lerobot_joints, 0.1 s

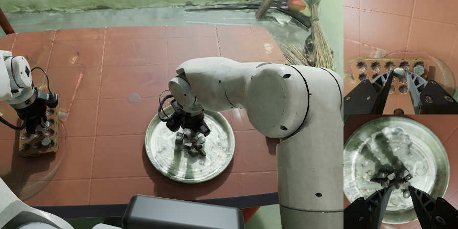R joints -153 101 117 -76 56 -6 44, 438 6 54, 0 0 -100, 64 76 -1, 40. L joints 136 47 -83 -84 -61 4 -43, 386 460 69, 0 0 -100, -95 -32 0, 25. Camera 5 2 856, 51 7 -85, 14 -99 0
{"right_j1.pos": -152.9, "right_j2.pos": 100.5, "right_j3.pos": 116.6, "right_j4.pos": -76.2, "right_j5.pos": 55.7, "right_j6.pos": -5.8, "right_j7.pos": 43.8, "right_grip.pos": 48, "left_j1.pos": 135.6, "left_j2.pos": 47.4, "left_j3.pos": -82.7, "left_j4.pos": -83.8, "left_j5.pos": -61.3, "left_j6.pos": 3.9, "left_j7.pos": -43.3, "left_grip.pos": 31}

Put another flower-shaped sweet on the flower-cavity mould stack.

{"right_j1.pos": -154.8, "right_j2.pos": 101.1, "right_j3.pos": 116.0, "right_j4.pos": -75.3, "right_j5.pos": 55.6, "right_j6.pos": -5.2, "right_j7.pos": 42.7, "right_grip.pos": 49, "left_j1.pos": 137.5, "left_j2.pos": 47.2, "left_j3.pos": -83.6, "left_j4.pos": -83.1, "left_j5.pos": -61.4, "left_j6.pos": 3.7, "left_j7.pos": -42.3, "left_grip.pos": 0}
